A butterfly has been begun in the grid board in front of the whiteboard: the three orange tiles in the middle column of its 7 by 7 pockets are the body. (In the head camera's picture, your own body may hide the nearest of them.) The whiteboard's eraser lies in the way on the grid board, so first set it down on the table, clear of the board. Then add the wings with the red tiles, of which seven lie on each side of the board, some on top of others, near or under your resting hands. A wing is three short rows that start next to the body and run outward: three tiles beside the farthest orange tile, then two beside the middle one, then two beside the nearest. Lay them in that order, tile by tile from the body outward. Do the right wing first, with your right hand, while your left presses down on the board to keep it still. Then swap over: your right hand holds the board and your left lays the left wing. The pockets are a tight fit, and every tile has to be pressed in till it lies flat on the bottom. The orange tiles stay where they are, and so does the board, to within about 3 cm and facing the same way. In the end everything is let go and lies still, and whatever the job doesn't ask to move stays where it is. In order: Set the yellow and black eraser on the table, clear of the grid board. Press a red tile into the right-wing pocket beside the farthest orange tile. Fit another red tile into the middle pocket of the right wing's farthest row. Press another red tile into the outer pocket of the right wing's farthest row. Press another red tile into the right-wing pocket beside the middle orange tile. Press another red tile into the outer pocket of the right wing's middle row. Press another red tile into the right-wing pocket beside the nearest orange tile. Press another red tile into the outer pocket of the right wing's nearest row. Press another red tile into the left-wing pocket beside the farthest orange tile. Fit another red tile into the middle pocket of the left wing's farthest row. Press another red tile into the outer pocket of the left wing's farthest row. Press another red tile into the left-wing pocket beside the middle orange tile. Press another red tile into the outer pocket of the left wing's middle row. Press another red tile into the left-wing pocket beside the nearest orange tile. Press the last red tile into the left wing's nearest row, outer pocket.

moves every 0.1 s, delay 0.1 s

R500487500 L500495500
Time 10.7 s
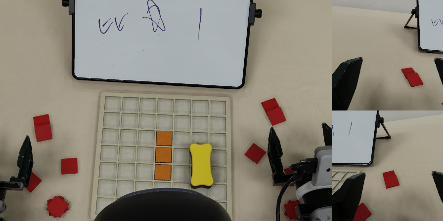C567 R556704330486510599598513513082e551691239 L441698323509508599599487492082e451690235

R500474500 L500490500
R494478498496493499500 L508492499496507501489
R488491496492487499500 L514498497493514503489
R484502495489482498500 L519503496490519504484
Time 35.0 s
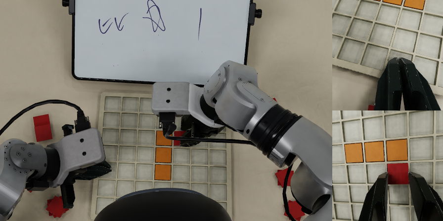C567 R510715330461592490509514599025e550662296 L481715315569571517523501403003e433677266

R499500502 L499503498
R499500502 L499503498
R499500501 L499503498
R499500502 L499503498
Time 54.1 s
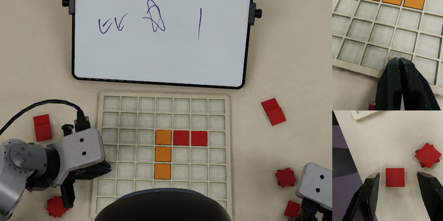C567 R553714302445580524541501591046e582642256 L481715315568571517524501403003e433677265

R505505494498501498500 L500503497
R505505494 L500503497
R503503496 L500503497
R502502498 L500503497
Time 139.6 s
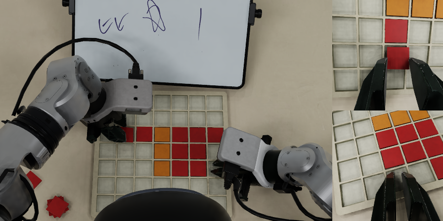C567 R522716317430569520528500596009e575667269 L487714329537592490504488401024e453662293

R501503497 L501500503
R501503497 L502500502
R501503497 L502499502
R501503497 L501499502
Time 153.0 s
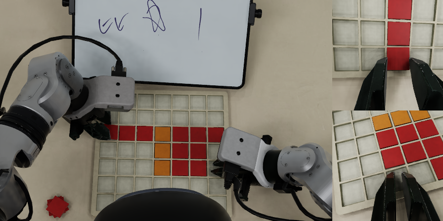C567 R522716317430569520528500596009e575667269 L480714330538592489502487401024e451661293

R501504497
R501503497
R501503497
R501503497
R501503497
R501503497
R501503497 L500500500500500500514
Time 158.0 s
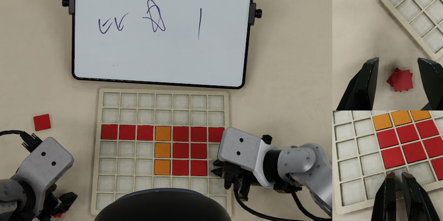C567 R522716317431569520528500596009e575667269 L463711305535585539577498437044e427674254

R501503497 L494500490503492500500
R501503497 L496503491502493499500
R501503497 L496505492502494500500
R501503497 L495506493501495501500e496495487
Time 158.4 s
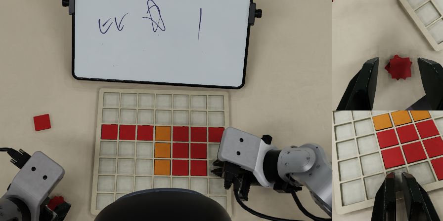C567 R522716317431569520528500596009e575667269 L462711302532583545583499444044e427674248

R501503497 L495506492501496501500e496493487
R501503497 L497507491500497500500
R501503497 L499506493
R501503497 L500503495
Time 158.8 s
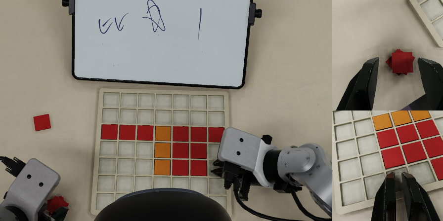C567 R522716317431569520528500596009e575667269 L461712301530582548585500448044e427673245

R501503497 L499503495
R501503497 L500503494
R501503497 L499503494
R501503497 L499502496
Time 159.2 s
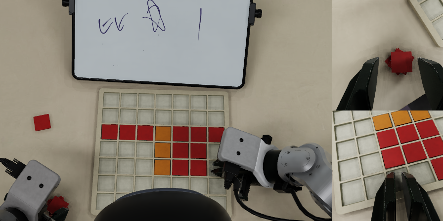C567 R522716317431569520528500596009e575667269 L461713300529583548585500448044e427673244

R501503497 L499502498
R501503497 L499501499
R501503497
R501503497
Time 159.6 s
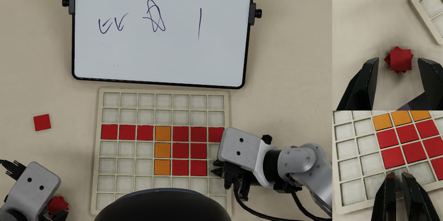C567 R522716317431569520528500596009e575667269 L460713300529583548585500448044e427673244

R501503497
R501503497
R501503497 L502504498500498500495
R501503497 L503507497500496500495
R501503497 L503506498500497500493
R501503497 L501503499
R501503497 L500501500500500500495
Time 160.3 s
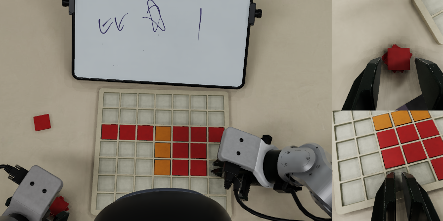C567 R522716317431569520528500596009e575667269 L461715299527583548587500450036e428675243

R501503497 L500501500
R501503497
R501503497
R501503497
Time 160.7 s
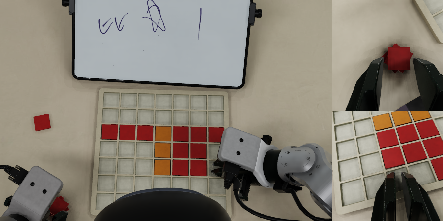C567 R522716317431569520528500596009e575667269 L461715299527583549587501450034e428675243

R501503497
R501503497 L500500500499499500479
R501503497 L500500500499499500479
R501503497 L500500500500500500489e498497501
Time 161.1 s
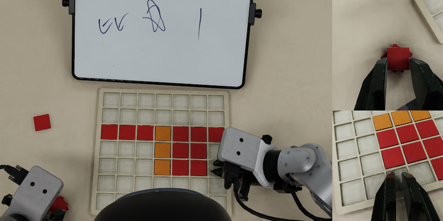C567 R522716317431569520528500596009e575667269 L461715300527583548587500451024e428674243

R501503497 L500500500500500500489e497496500
R501503497 L501500500500500499489
R501503497 L502497499
R501503497 L500493500
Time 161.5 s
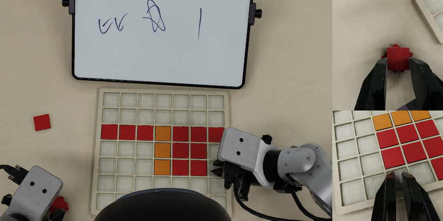C567 R522716317431569520528500596009e575667269 L461715299528583548587499451024e427674244

R501503497 L503488503499504501490
R501503497 L509485506499508501490
R501503497 L516489509497514501490
R501503497 L520494510495519501490e494483539
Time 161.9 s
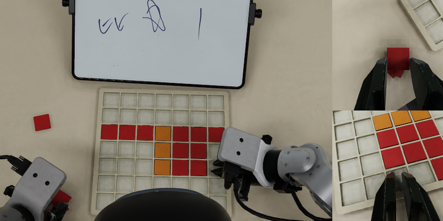C567 R522716317431569520528500596009e575667269 L464710303531583546582500443025e427673251

R501503497 L522500510492521502490e496479543
R501503497 L523504509491522502490
R501503497 L524506509491522502490
R501503497 L519506511493521504490
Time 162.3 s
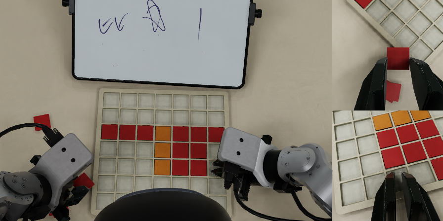C567 R522716317431569520528500596009e575667269 L474708308542587527560495420025e428667268

R501503497 L520506512494521504490
R501503497 L520506514495521504490
R501503497 L519506515496521505490
R501503497 L518506516496521505490
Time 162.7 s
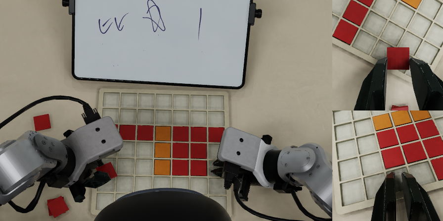C567 R522716317431569520528500596009e575667269 L483709313544589509536491407025e434662281

R501503497 L518506516497521505490
R501503497 L515505516498519505490
R501503497 L510503514499514504490
R501503497 L507502514500511504490
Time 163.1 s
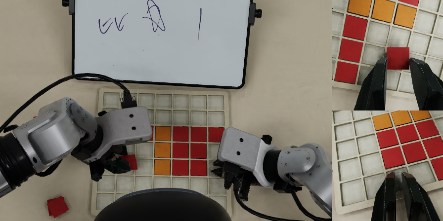C567 R522716317431569520528500596009e575667269 L489711317541591495515487402025e442659289

R501503497 L507501513501509503490
R501503497 L507500513502509502490
R501503497 L505499512502507501490
R501503497 L505498512502506501490
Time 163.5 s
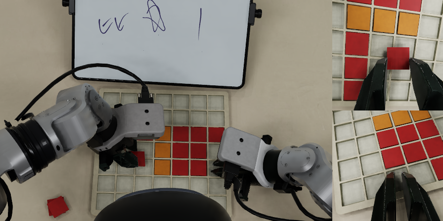C567 R522716317431569520528500596009e575667269 L492713319538592489505486401025e447659292

R501503497 L505497511502505501490
R501503497 L504498510502503501490
R501503497 L503500510503501500490
R501503497 L502499509503500500490
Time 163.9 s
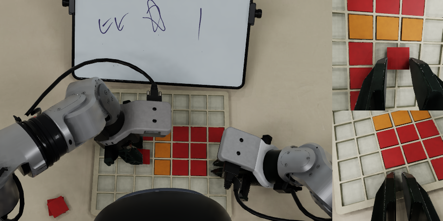C567 R522716317431569520528500596009e575667269 L494714320537592487502485401025e450659293

R501503497 L501498508503500500490
R501503497 L500498506
R501503497 L500498506
R501503497 L499498506
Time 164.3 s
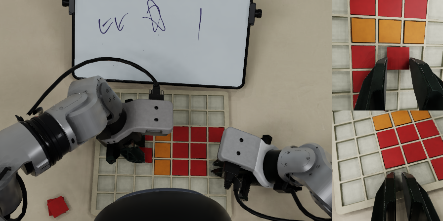C567 R522716317431569520528500596009e575667269 L494714320538592487501486401025e451659293

R501503497 L499498505
R501503497 L499498505
R501503497 L499498504
R501503497 L499498503
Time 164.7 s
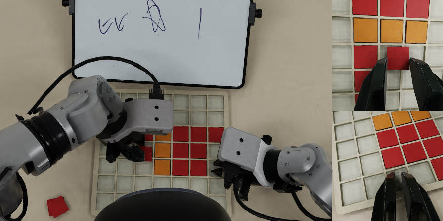C567 R522716317431569520528500596009e575667269 L494714321537592489502487401025e451659294

R501503497 L500498501
R501503497 L501498501
R501503497 L501498501
R501503497
R501503497
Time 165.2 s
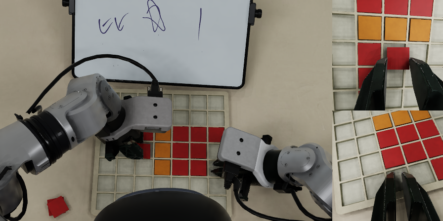C567 R522716317431569520528500596009e575667269 L494714322537592489502488401025e451659294

R501503497
R501503497 L501500501
R501503497 L501501502
R501503497 L501501503
R501503497 L501500503
R501503497 L502500503
R501503497 L502501502
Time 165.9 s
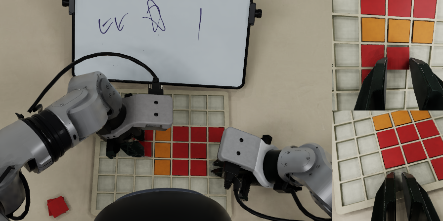C567 R522716317431569520528500596009e575667269 L494714323538592489502487401025e452659294

R501503497 L502501502
R501503497 L502500501
R501503497 L501500501
R501503497
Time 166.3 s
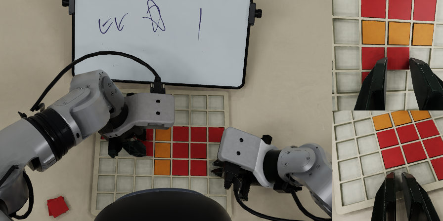C567 R522716317431569520528500596009e575667269 L495714323537592488502487401025e453659294

R501503497
R501503497
R501503497
R501503497
R501503497
R501503497
R501503497 L501501501501500500514
R501503497 L501501501501500500509
R501503497
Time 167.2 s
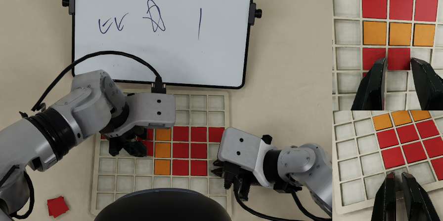C567 R522716317431569520528500596009e575667269 L495714324537592491502489401034e453659294

R501503497 L498500498
R501503497 L498500498
R501503497 L498500498
R501503497 L499496499
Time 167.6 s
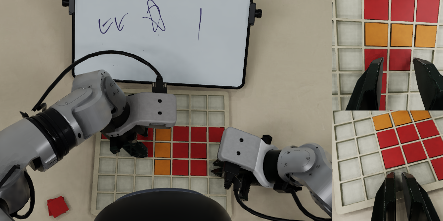C567 R522716317431569520528500596009e575667269 L495714324537592490502488401034e453658294

R501503497 L500491499
R501503497 L501492499
R501503497 L501496499
R501503497 L502499498
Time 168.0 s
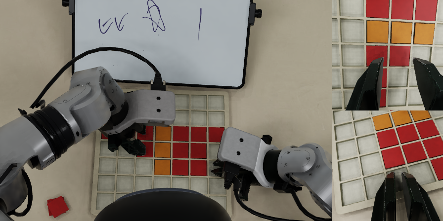C567 R522716317431569520528500596009e575667269 L494712324536593490502489401034e453658295

R501503497 L502499499
R501503497 L502499499
R501503497 L501499499
R501503497
R501503497
R501503497
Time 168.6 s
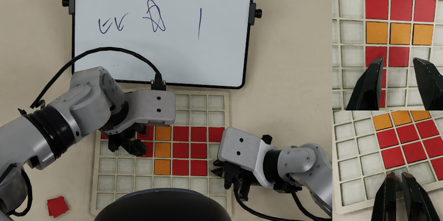C567 R522716317431569520528500596009e575667269 L495712324537592490502488401034e453658294

R501503497
R501503497 L502505498500500500475
R501503497 L505510496500500500475
R501503497 L504511497500500500488
R501503497 L501509499
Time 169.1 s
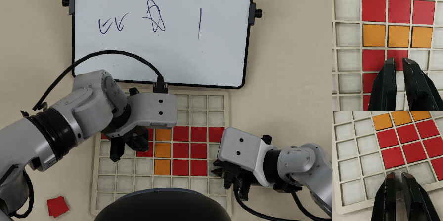C567 R522716317431569520528500596009e575667269 L496714322537592489501488401009e453659294

R501503497 L499507501
R501503497 L499507501
R501503497 L499506500
R501503497 L498505500
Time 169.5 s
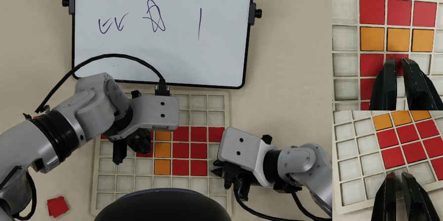C567 R522716317431569520528500596009e575667269 L497715323538592489502488401009e453659294

R501503497 L498499500
R501503497 L498493500
R501503497 L491489496501497500500
R501503497 L486487492501495498500
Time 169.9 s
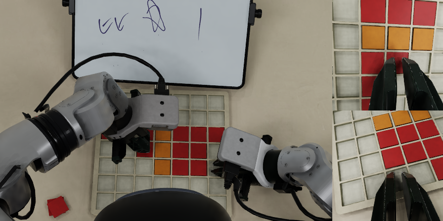C567 R522716317431569520528500596009e575667269 L495713323537592490503488401009e450659293

R501503497 L479490485502490496510
R501503497 L476494479503487495510
R501503497 L481496482503490495505
R501503497 L483495483504491494511
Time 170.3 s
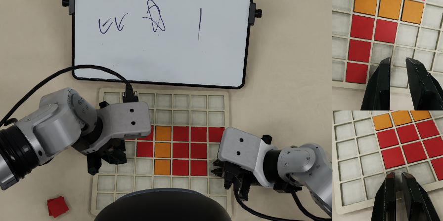C567 R522716317431569520528500596009e575667269 L485711316542591499518491402020e437659285

R501503497 L477496483504488494511
R501503497 L479497485504489496506
R501503497 L482496485505490495511
R501503497 L477498483505488494510
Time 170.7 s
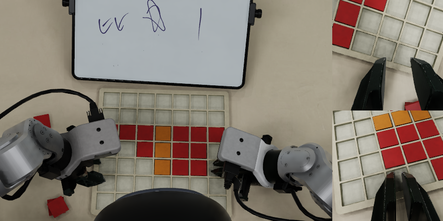C567 R522716317431569520528500596009e575667269 L477711310545589508531493405032e429659276

R501503497 L479498486505490495505
R501503497 L486496489506492495509
R501503497 L487498491506492496509
R501503497 L484501489504492496505
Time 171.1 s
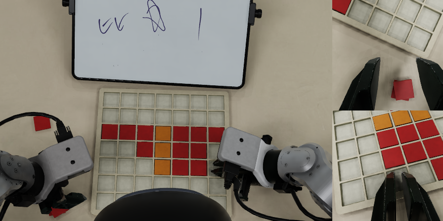C567 R522716317431569520528500596009e575667269 L468711304546587519543497410045e423656265

R501503497 L488500492504494496500
R501503497 L493499495503496497500
R501503497 L495501496502496498500
R501503497 L495504495502497498500
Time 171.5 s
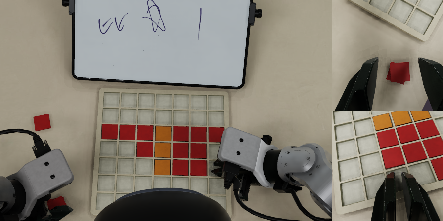C567 R522716317431569520528500596009e575667269 L464711302547584526549499413045e420653258

R501503497 L493506494501496499500
R501503497 L493505496501497499500
R501503497 L492504496501497500500
R501503497 L492505495501497500500
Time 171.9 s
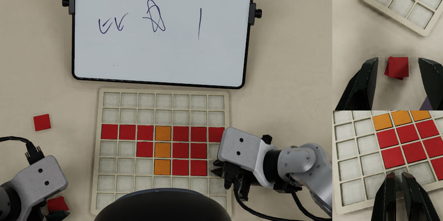C567 R522716317431569520528500596009e575667269 L463712301548583528551499414045e420652256

R501503497 L492505496501497500500
R501503497 L495504497
R501503497 L496503498
R501503497 L496503498
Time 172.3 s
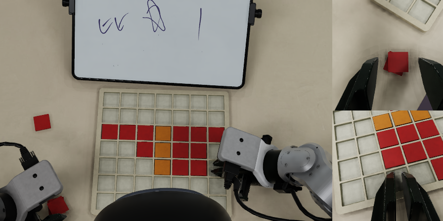C567 R522716317431569520528500596009e575667269 L462713300548582530553500415045e420651255

R501503497 L496503498
R501503497 L496504497
R501503497 L496504497
R501503497 L497503498
